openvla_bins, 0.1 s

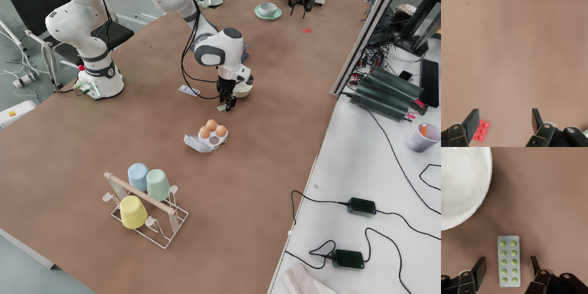R 20 -195 1173, -4 59 81, 45 73 -51, 61. L 453 -774 1485, -4 59 81, -90 -38 23, 70. Camera 848, 4 -59 -81

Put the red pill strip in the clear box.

128 128 128 128 128 128 178 138 125 133 128 134 136 203
